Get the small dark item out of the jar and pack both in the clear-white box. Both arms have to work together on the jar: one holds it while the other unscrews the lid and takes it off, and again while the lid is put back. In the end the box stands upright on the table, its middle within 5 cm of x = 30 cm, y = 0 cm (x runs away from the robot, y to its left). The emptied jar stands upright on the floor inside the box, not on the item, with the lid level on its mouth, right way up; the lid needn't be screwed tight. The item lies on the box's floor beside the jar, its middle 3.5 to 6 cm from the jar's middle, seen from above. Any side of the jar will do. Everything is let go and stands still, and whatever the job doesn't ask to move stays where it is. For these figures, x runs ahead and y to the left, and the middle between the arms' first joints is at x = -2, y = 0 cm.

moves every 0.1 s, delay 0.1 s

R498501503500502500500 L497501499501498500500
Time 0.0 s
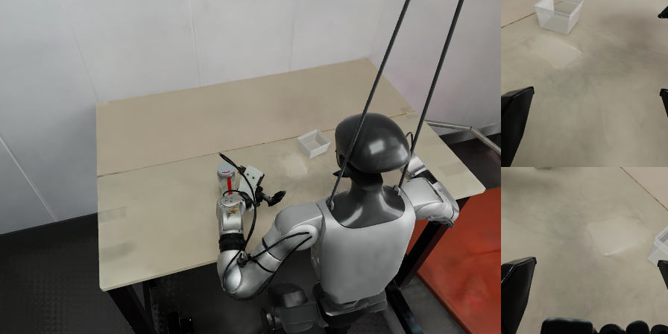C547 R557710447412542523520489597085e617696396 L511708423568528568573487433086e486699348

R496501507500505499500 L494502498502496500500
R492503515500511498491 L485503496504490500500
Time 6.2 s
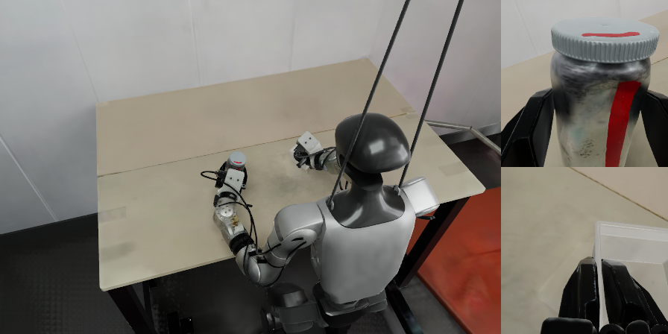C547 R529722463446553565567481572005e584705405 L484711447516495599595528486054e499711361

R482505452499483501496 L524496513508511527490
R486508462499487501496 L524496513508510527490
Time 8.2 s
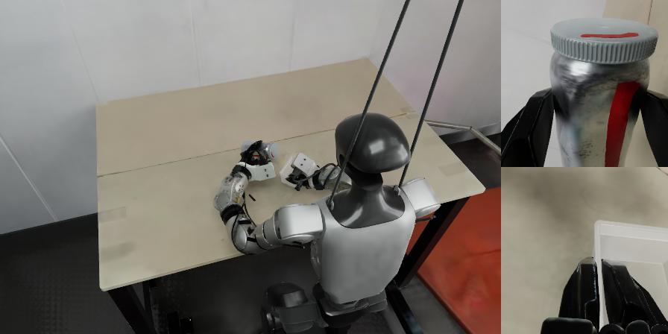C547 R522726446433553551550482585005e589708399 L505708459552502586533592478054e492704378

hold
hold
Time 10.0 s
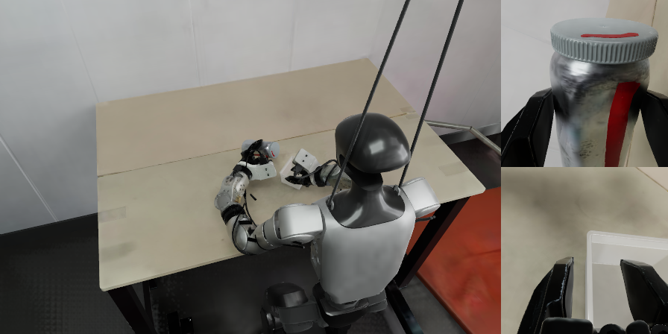C547 R523721446433552552550481584034e588707401 L506707459551501586534592479054e492704378

R513470504490503513515 L516502504
R517471507487505517511 L518502504
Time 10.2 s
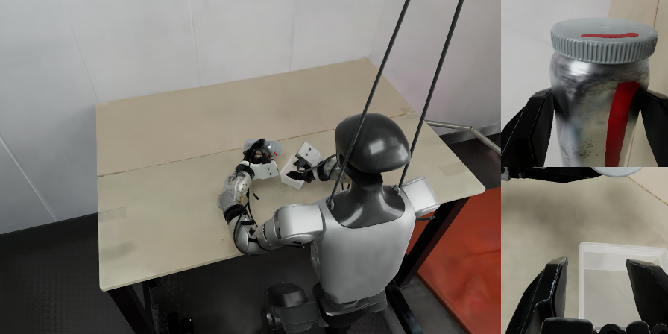C547 R525715446431551551552486584043e587706402 L508706460551500586535592479054e493705378

R518473511485506520516 L519502504
R517474512484506521511 L519502504
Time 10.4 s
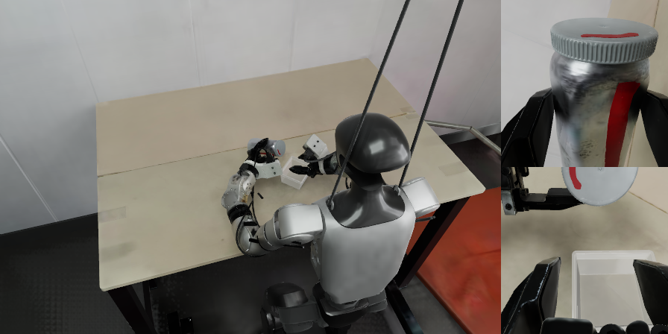C547 R527710448427547550556498583053e587706403 L511706461551500586535591479054e495706378

R510478512487504517511 L517502504500501502490
R504479510490502513507 L516502503
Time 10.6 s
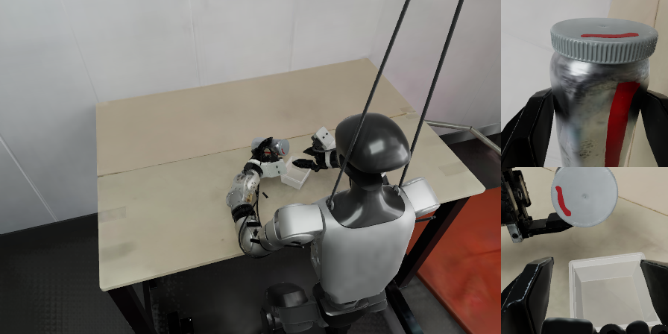C547 R530705450424542549559512580062e586706403 L514706461551500586535592479054e497707378

R498488506494501506505 L512502502
R496495503496500503500 L510500502
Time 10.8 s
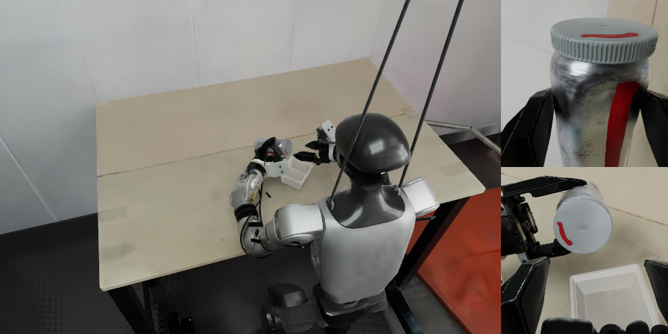C547 R531701452422538549559520578066e584705404 L516706462551500586534592479054e498707379

R496500500 L506502501
R497501500 L505502500
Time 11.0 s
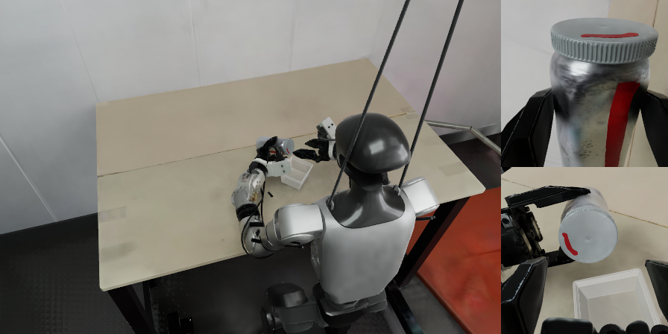C547 R530700453421538549559522578067e583705405 L517706462551500586534592479054e498708379

R498501499 L503501500
R498501499 L503502500
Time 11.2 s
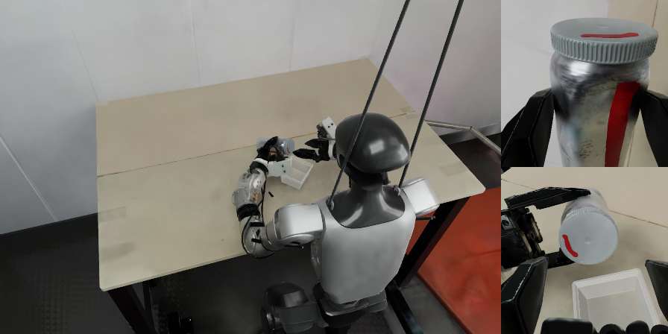C547 R530700453422538549559522578067e583705405 L517706462551500586534592479054e498708379

R497501499 L503502500
R497501498 L503502500
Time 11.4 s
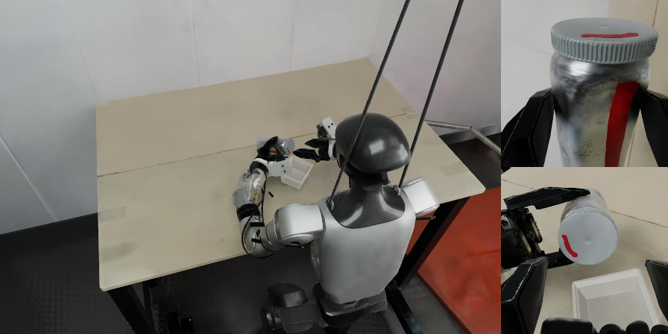C547 R530700453422538549559522577067e583705405 L517706462551500586534592479054e498708379

R497500498 L502502500
R498500499
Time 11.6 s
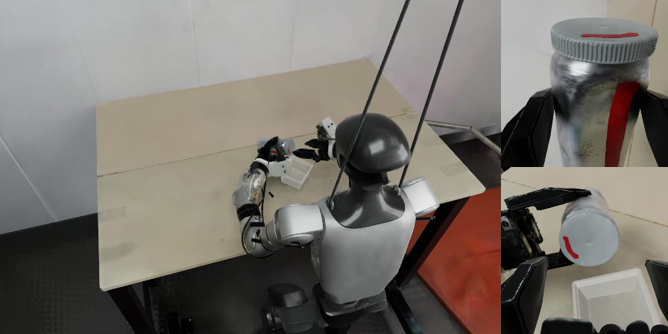C547 R530700453421538549559523578067e583705405 L518707462552501586533592479054e498708379

hold
hold
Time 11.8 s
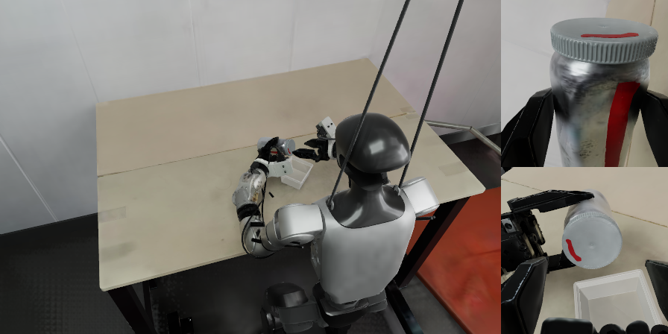C547 R530700453421538548559523578067e582704405 L518707462552501585533592479054e498708379

hold
hold
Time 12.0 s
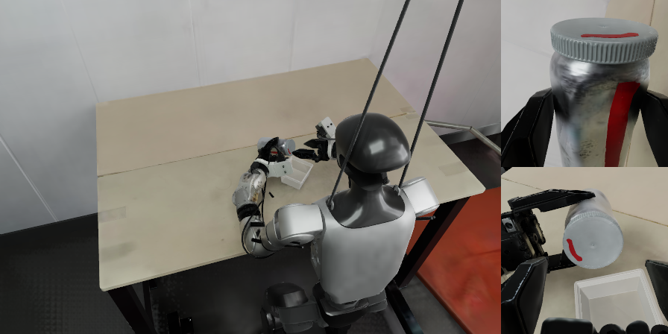C547 R529700453421538548558523578067e582704405 L518707462552501585533592479054e498708379

R498501500
R496502501
R492504504
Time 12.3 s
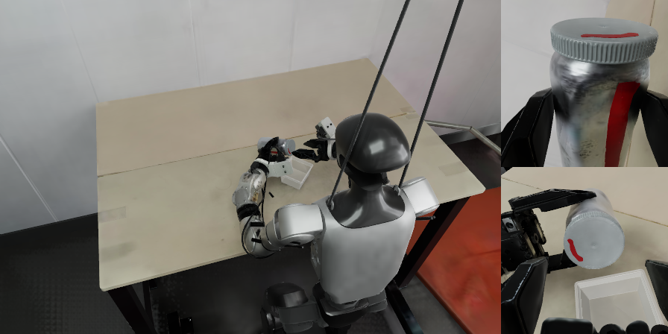C547 R529700453421538548558523578067e582704405 L518707462552501585533592479054e498708379

R489506507
R488507508500501499496
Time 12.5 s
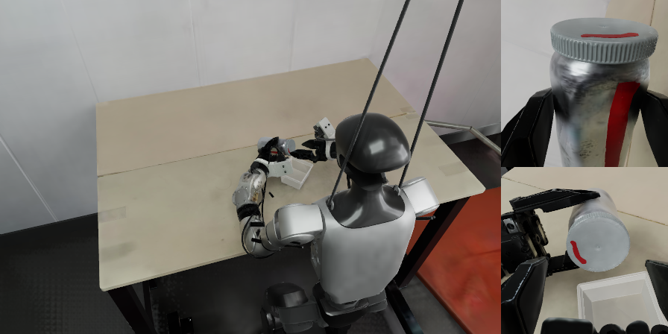C547 R527701453420538547558523578067e582704405 L518707462552501585533592479054e498708379

R489506508
R492504507501501499495
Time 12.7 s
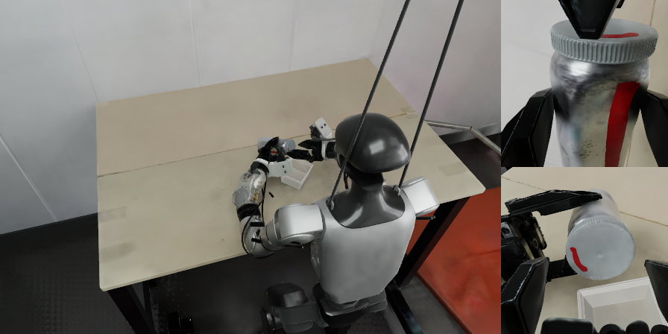C547 R525702454421539547558524578065e581704405 L518707462552501585533592479054e498708379

R495503505
R498501504
